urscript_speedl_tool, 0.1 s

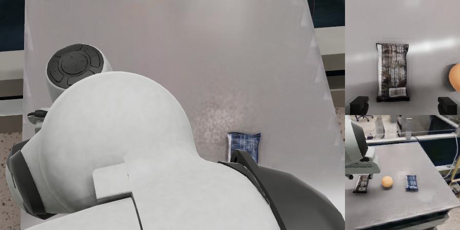R -115 822 312, 1 100 2, 100 0 -8, 77. Camera 908, 0 91 41, 100 0 0

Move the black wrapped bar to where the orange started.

speedl(in_tool([-0.001, -0.009, 0.025, 0.00, 0.00, 0.00]), a=5)
rq_move(0)
